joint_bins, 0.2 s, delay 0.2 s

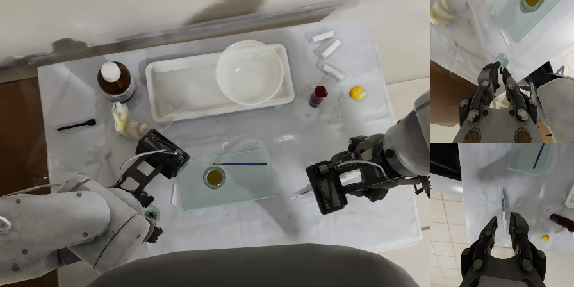R joints -27 -28 10 -103 -52 -57 35, 325 -197 53, -10 38 -92, 96 28 1, 25. L joints 26 -44 -1 -124 28 41 -69, 273 111 71, 14 -10 -99, -61 -79 0, 3. Camera 184 5 997, 21 -1 -98, -3 -100 0

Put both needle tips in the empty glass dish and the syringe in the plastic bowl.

128 128 127 128 127 128 127 43 128 128 128 128 128 128 128 0
